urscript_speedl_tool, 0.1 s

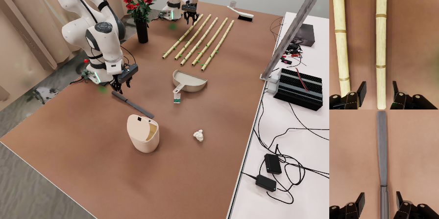R -242 653 647, 3 100 -2, -59 0 -81, 59. L 217 703 1514, 0 100 0, -88 0 47, 48. Camera 770, -2 79 61, 100 3 0

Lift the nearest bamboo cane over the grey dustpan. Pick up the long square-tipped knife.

speedl(in_tool([0.003, 0.005, 0.140, 0.00, 0.00, 0.00]), a=5) # right
rq_move(89) # right
speedl(in_tool([-0.003, 0.001, 0.098, 0.00, 0.00, 0.00]), a=5) # left
rq_move(116) # left
